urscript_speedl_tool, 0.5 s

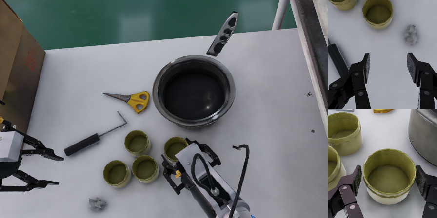R -74 678 234, -47 50 73, 84 -1 55, 71. L -334 575 162, 51 86 0, -3 2 -100, 50. Camera 701, -14 88 46, 99 15 0

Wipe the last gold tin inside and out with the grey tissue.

speedl(in_tool([0.034, -0.001, -0.046, 0.02, 0.12, 0.00]), a=5) # right
rq_move(64) # right
speedl(in_tool([0.000, 0.000, 0.000, 0.00, 0.00, 0.00]), a=5) # left
rq_move(125) # left
